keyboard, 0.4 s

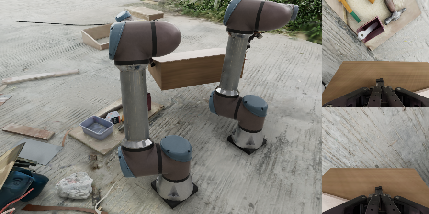R 464 563 1479, -47 87 -15, 29 0 -96, 0. L -42 567 1315, 47 87 14, -30 0 95, 0. Camera 845, 0 54 84, 100 -1 0

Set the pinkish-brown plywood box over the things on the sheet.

R> a20 r1 s3 q2 L> a15 s17 q2
